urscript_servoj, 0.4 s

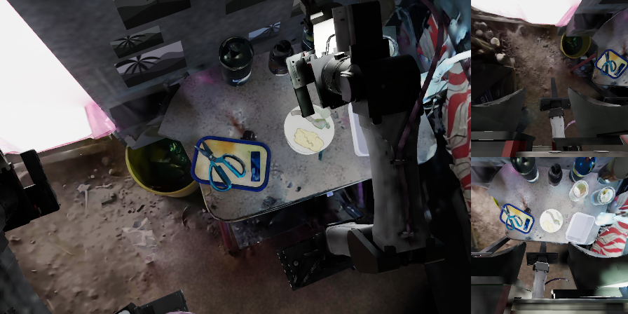R joints -10 84 110 -88 -4 -9, 268 -270 312, 48 -1 -88, 0 -100 1, 87. L joints 11 85 111 -87 5 11, 273 276 311, 49 0 -87, -1 -100 -1, 87. Camera 48 -14 1051, 22 -9 -97, -37 -93 0
servoj([-0.1777, 1.4723, 1.9276, -1.5344, -0.0750, -0.1605]) # right
rq_move(0) # right
servoj([0.1929, 1.4774, 1.9315, -1.5232, 0.0930, 0.1871]) # left
rq_move(0) # left

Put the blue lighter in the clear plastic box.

servoj([-0.0915, 1.4343, 1.7518, -1.4540, -0.0162, -0.0332]) # right
rq_move(116) # right
